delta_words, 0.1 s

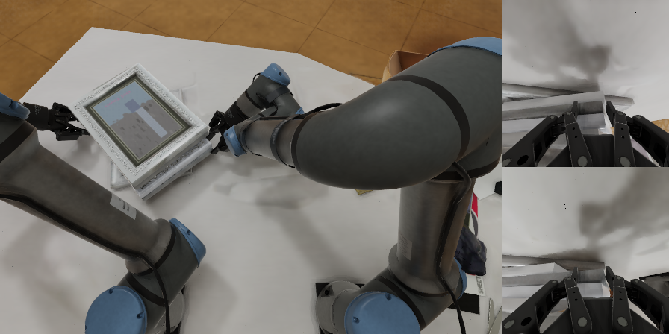R -134 698 398, -67 67 -32, 43 0 -90, 50. L -555 691 469, 60 75 28, -43 0 90, 51. Camera 754, 0 91 42, 100 0 0

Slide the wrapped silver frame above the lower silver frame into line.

R right 0 tipaway 0 close 1 L right 1 away 3 tipaway 0 close 1
